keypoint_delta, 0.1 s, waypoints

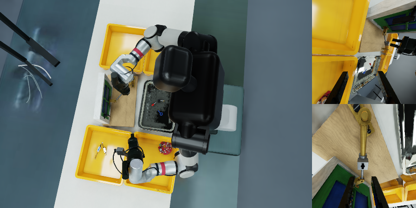R -225 1341 357, -14 97 -19, 78 -1 -63, 31. L -137 1312 49, -13 71 69, -14 -70 70, 63. Camera 1457, 0 98 20, 100 0 0

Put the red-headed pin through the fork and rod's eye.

R501489502479500517519500484 L501501500499502496498496503
